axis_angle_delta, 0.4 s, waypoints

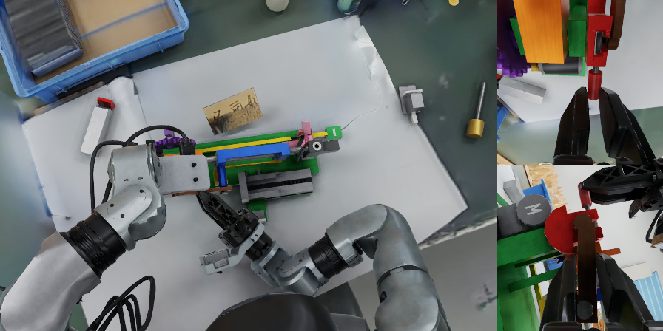R 254 50 99, 84 50 20, -5 -30 95, 16. L 284 126 130, 2 12 -99, -99 16 0, 10. Camera 155 4 824, 17 -5 -98, -30 -95 0

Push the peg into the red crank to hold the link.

right gripper: 0.0
left position: -0.2 -0.9 -0.1; rotation: -0.78 0.09 -0.62 0.6; gripper: 0.0
